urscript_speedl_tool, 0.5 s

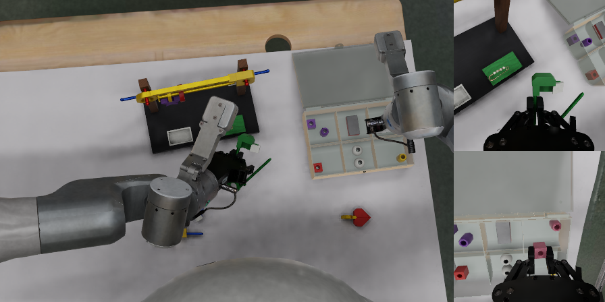R 283 1115 256, 8 99 11, 99 -9 12, 15. L 15 1094 197, 39 80 45, 90 -22 -38, 5. Camera 1190, 0 98 19, 100 0 0

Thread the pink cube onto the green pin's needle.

speedl(in_tool([-0.051, -0.055, -0.099, 0.41, -0.01, 0.01]), a=5) # right
rq_move(255) # right
speedl(in_tool([-0.006, 0.058, 0.013, -0.27, 0.20, 0.12]), a=5) # left
rq_move(255) # left
